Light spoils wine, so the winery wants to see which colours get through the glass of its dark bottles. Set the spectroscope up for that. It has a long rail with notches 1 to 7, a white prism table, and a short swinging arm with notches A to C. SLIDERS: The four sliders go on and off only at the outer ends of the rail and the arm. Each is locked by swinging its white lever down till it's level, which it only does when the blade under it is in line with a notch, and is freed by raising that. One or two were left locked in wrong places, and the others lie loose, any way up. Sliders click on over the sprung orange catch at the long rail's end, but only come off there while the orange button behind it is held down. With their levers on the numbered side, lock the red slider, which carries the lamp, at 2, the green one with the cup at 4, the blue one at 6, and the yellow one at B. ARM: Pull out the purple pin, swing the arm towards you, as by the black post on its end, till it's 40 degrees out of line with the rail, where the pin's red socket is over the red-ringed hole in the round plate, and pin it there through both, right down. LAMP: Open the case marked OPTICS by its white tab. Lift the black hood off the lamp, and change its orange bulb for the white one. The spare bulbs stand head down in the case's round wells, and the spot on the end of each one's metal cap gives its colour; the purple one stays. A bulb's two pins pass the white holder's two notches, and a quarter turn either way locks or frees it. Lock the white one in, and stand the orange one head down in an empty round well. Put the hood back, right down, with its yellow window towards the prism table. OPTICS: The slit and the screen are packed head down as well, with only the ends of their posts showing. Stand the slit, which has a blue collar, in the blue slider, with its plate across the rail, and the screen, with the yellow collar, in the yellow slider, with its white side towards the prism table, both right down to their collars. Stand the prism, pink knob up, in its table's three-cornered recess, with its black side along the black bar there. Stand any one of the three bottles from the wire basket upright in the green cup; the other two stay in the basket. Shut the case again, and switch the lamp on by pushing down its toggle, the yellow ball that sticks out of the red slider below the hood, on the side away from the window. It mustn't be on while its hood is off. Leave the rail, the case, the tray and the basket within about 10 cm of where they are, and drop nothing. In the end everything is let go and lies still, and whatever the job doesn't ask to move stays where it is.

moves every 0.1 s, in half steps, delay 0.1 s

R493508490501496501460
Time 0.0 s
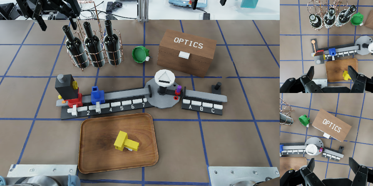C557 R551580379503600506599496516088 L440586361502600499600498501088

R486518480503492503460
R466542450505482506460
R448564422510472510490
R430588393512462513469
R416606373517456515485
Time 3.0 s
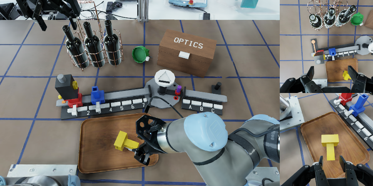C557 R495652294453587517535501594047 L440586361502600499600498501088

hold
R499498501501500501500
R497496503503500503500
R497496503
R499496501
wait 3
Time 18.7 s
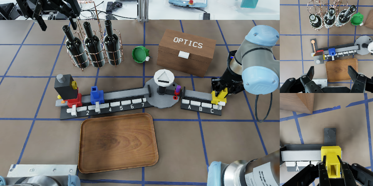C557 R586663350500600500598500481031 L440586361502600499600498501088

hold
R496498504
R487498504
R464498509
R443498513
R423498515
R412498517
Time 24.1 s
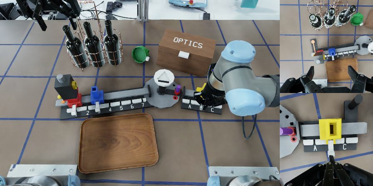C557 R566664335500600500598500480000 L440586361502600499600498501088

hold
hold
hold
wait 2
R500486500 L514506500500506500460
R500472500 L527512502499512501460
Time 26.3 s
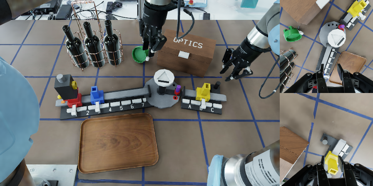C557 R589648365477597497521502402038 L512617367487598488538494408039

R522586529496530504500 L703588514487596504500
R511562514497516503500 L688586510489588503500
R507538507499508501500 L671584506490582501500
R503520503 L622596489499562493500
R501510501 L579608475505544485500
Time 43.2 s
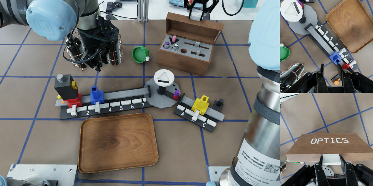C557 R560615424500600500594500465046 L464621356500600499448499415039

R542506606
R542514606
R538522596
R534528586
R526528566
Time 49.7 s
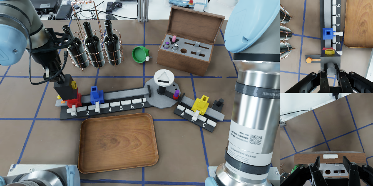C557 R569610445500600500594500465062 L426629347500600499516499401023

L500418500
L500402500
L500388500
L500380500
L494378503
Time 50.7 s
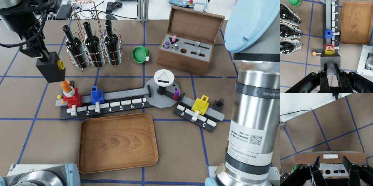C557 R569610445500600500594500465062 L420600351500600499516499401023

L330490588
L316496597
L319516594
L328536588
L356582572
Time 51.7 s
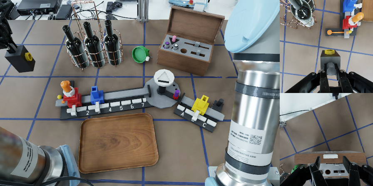C557 R569610445500600500594500465062 L380617372499600499516499401023

L451672524
L463652516
L477630508
L487612504
L494588500
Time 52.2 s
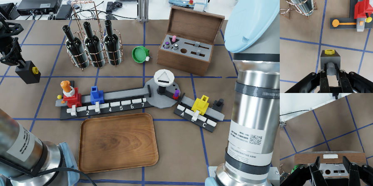C557 R569610445500600500594500465062 L372642376499600499516499401023

L497568500
L500546500
L501528499
L501518499
L501510499
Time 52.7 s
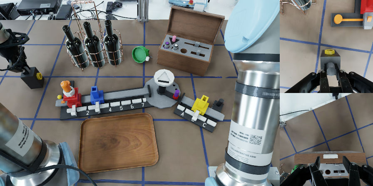C557 R569610445500600500594500465062 L372651376499600499516499401023

L501506499
L501504499
hold
hold
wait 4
L500500500500500500522
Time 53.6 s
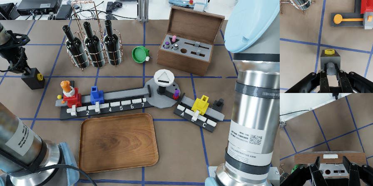C557 R569610445500600500594500465062 L372652376500600499515499401023

L500500500500500500522
L500490500500500500522
L500482500500500500522
L501452499500498500525
L503420500501494499508
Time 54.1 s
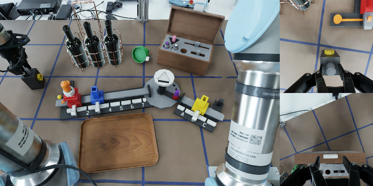C557 R569610445500600500594500465062 L372652375500600499515499401045

L530394485501466499506
L560376471501438501506
L599380451501404501500
L631388434501380501500
L657418418501364501500
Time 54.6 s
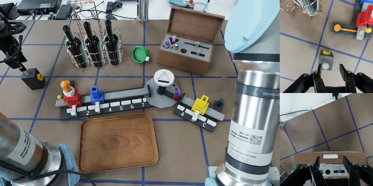C557 R569610445500600500594500465062 L380636372500600500542499409051

L674446407500354500500
L684470401500350500500
L691484397500348500500
L687492398500352500500
L683496399499354501500
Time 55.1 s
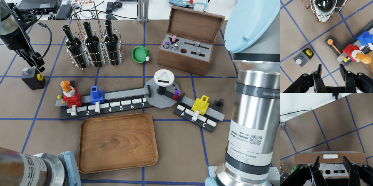C557 R569610445500600500594500465062 L405629359500600500591500459051

L655498414499376501500
L628498429499398501500
L589500449500428500500
L555500468500456500500
L529500481500476500500
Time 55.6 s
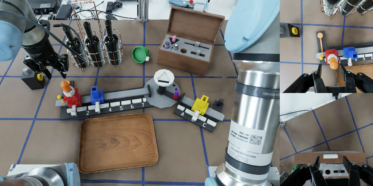C557 R569610445500600500594500465062 L424629349500600499599500511051

L514498489500488500500
L509498495
L504498496
hold
hold
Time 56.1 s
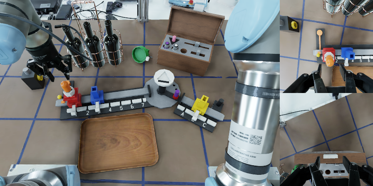C557 R569610445500600500594500465062 L426629347500600499599500516051

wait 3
L499516501
L499532501501502501500
L499556501
L499578501
L500576500
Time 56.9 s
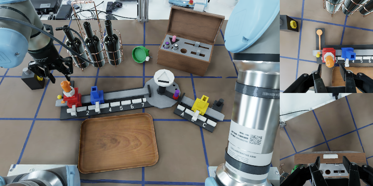C557 R569610445500600500594500465062 L426633347500600500599500516051

L500568500
L500548500
L500530500
L500516500500500500460
L500508500500500500460
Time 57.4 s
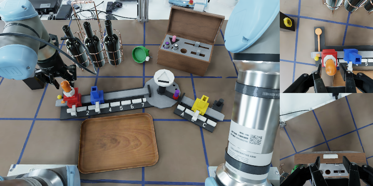C557 R569610445500600500594500465062 L426641347500600500599500516051

L500504500500500500460
hold
L500498500500500500461
L500496500500500500472
L500496500500500500472
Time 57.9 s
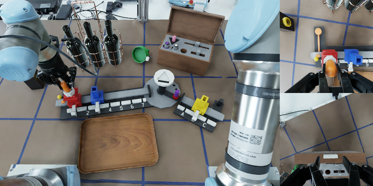C557 R569610445500600500594500465062 L426642347500600500599500516029

L500498500500512500472
L500498500500522500490
L500498500500552500490
L500498500500578500490
L500498500500602500490
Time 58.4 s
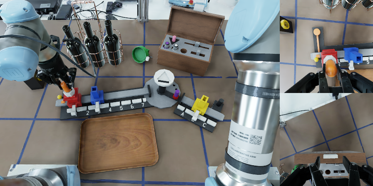C557 R569610445500600500594500465062 L426642347500600500600500502029

L499498501500618500490
L499498501500626500490
L499498501500632500490
L499498501500634500490
L500498500500634500490
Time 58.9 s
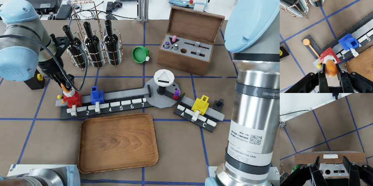C557 R569610445500600500594500465062 L426642347500600500582500443029

L500498500500632500490
L500498500500630500490
L500498500501608499490
L500498500501588499490
L499492501501558499490
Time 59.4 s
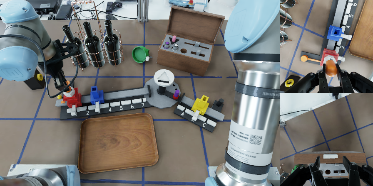C557 R569610445500600500594500465062 L426641347500600500531500405029

L500486500500536500490
L500480500500520500490
L500474503500510500490
L500478503
L500484503
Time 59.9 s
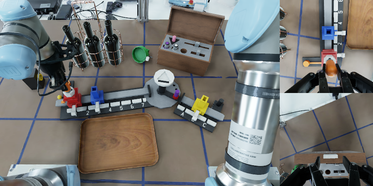C557 R569610445500600500594500465062 L426639347500600500515500401029

L500490503
L500494503
L500496503
hold
hold
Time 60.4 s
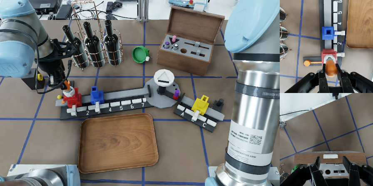C557 R569610445500600500594500465062 L426638347500600500515500401029

hold
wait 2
R495490494504494502476 L500490500
R488480487510488502476 L499480499
R470446468527470508476 L500464497
R452416449544454511490 L500450497
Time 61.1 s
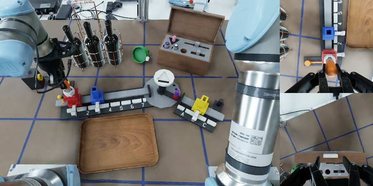C557 R568609444499600502595502468052 L426637347500600500515500401029

R431388427560436514487 L511434506500502494490
R415368410572424518500 L522420515502506490490
R397376388582414519500 L557418540502516473490
R383390371589408521500 L586416562504524458490
R371422355591406521500 L618416584503534442490
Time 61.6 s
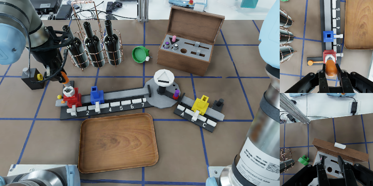C557 R556592433483593533599516506038 L430626350507600501511500401029

R363448343591404521500 L640416599505540432490
R358470335591406521500 L652414609505544424490
R355482329590406520500 L661412615505546421490
R354500327590406520500 L662412616507546420490
R355512326591406521500 L664410618507546420490
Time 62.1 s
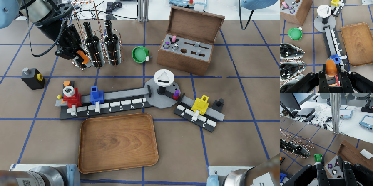C557 R537586412454571554583512554038 L449615364539592498492502400029

R362530333587408519500 L666410618507548420490
R367542339584412519500 L665410619505548418490
R375548376570428516500 L657414613506546422490
R380552410556442513500 L648418608505542427490
R398546450537462510500 L621434587503534439490
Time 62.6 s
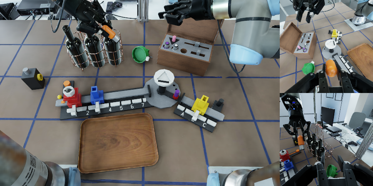C557 R515591388422539549547485587038 L476600383574566485468515406029

R414538479522476506500 L594450568503526453490
R442526494511488503500 L561468544501516469490
R465516500506494503500 L536482527502510482490
R480508502 L519492515499504490490
R491504503 L510498507
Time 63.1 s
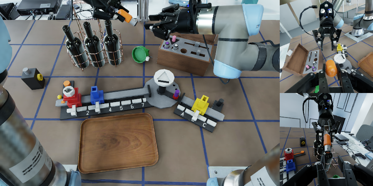C557 R505595385416532544539478590038 L488593391583551478462523410029

R496502501 L504500504
hold
hold
hold
hold
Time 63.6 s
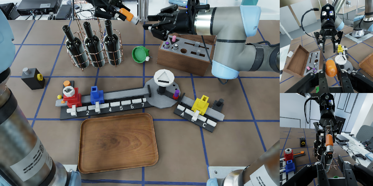C557 R504596385416532544539478590038 L488593392584550477462523410029

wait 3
R487502507
R476504512500498497500
R455512523
R440518529
R441518528
R447518525
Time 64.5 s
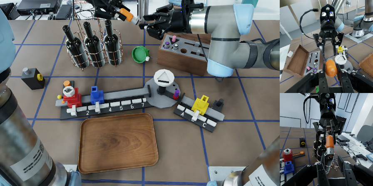C557 R499597388416532543538478590038 L488593392584550477462523410029

R464512517
R478508512
R490504507499500499462
R496502504499500499462
R499502501499500499462
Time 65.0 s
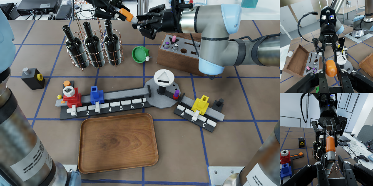C557 R494598390416533543537478590038 L488593392584550477462522410029

hold
R500500500500500500473
R500500500500502500478
R500500500500502500478
R500500500500502500478 L500500500500500500522
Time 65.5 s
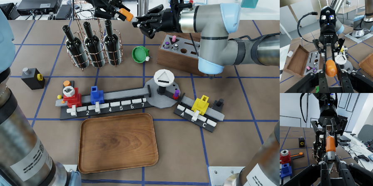C557 R494598390416533543537478590022 L488593392584550477462523410029

L500500500500500500522
L493496501500500500522
L484490504500500500522
R513496493 L456474511500500500519
R523490487 L429456521
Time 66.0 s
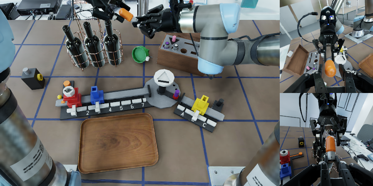C557 R494599391416533544538478590022 L487593392584550477462522410051

R541480486506498492490 L423454523
R558470486510498485490 L424456522
R588454505528496454490 L444470517
R613438523543494429490 L464482512
R642442542558490401490 L480492508
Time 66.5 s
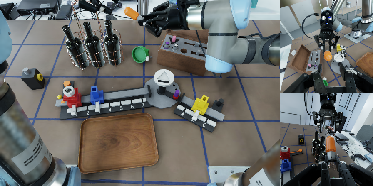C557 R502595390420539545534468588022 L477586394584550477462522410051

R665448556566484383490 L489498505
R679466562566478372490 L493500504
R685482565562474365490 L496502504
R668512559553470367490 L497502503
R650538551543468368490
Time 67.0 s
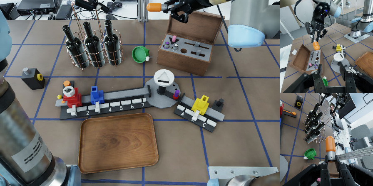C557 R524589398445562556499432574022 L476586395584550477462522410051

R622584542534466367490
R600620533528464364490
R584654528523462358490
R576672525521460353490
R567676522518462356490
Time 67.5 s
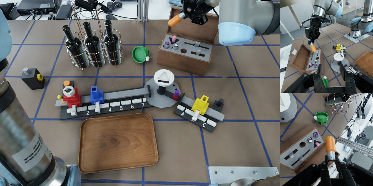C557 R543603405485576563440442555022 L475586395584550477462522410051

R562672519517464360490
R551640513513470386490
R538612508510476411490
R525574504506486442490
R514544500504492466490
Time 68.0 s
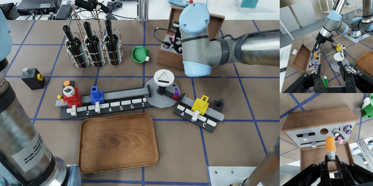C557 R552627408524566571407493537022 L475586395584550477462523410051

R508524500502496482490
R504512499500498492490
R501506499
R501504499
hold
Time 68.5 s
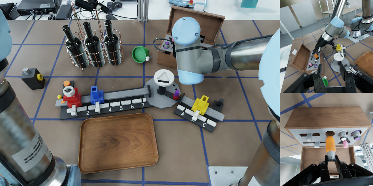C557 R553630408528564572407500536022 L475586395584550477462522410051

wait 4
R499506501503500500490
R497512503
R497520503
R499528501
R499544501
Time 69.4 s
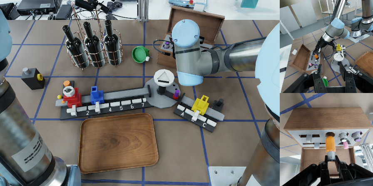C557 R553632408528563572407500536022 L476586395584550477462522410051

R500556500
R500566500
R500570500
R500560500
R500548500
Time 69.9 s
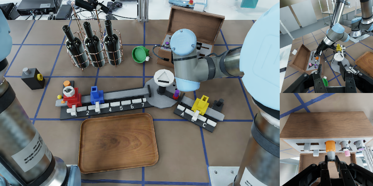C557 R553641409528563572407500536022 L476586395584550477462522410051

R500530500
R500518500
R500510500
R500504500
hold
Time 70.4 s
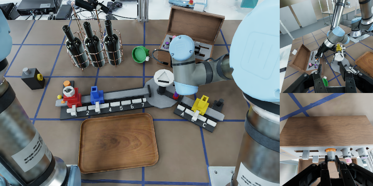C557 R552645409528563572407500536022 L476586395584550477462522410051

hold
hold
hold
R500500500501500499514 L492500488506504503486
R499500499501500499510 L484502477508506506486
R497494494501500499511 L461502441517512515486
